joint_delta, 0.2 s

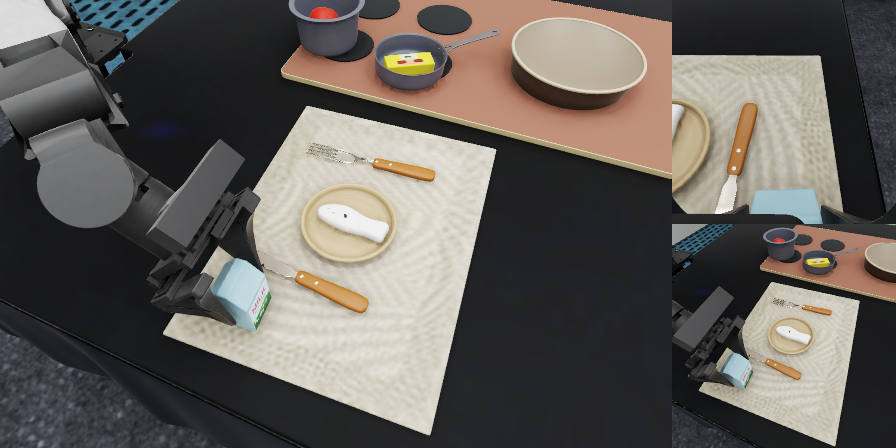R joints -34 145 128 -31 -28 -27, 543 -298 44, 75 5 -65, 6 -100 0, 62. Camera 731 -447 468, -25 52 -82, 92 40 -2

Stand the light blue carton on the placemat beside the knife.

R497464565406496500501
